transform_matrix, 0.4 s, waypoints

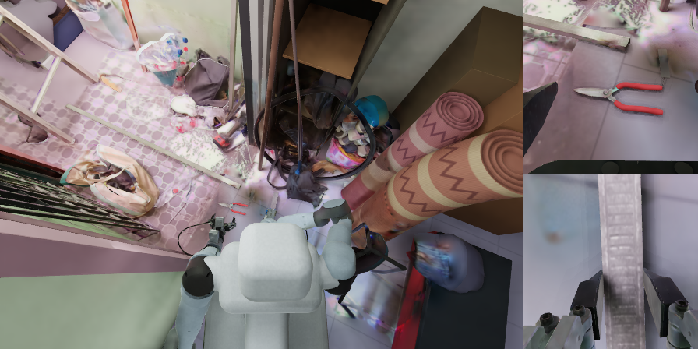R 279 -33 90, 26 -6 -96, -23 -97 0, 32. L 288 216 280, 78 -11 -61, -12 -99 2, 101. Camera 13 31 1643, 35 -1 -94, -1 -100 1
right matrix: 0.939 -0.225 0.260 0.279 -0.216 -0.974 -0.065 -0.033 0.268 0.005 -0.963 0.090; gripper: 0.032
left matrix: 0.608 -0.124 0.784 0.288 -0.058 -0.992 -0.112 0.216 0.792 0.022 -0.610 0.280; gripper: 0.101

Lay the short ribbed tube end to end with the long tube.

right matrix: 0.938 -0.224 0.265 0.287 -0.216 -0.975 -0.060 -0.030 0.271 -0.001 -0.962 0.108; gripper: 0.000
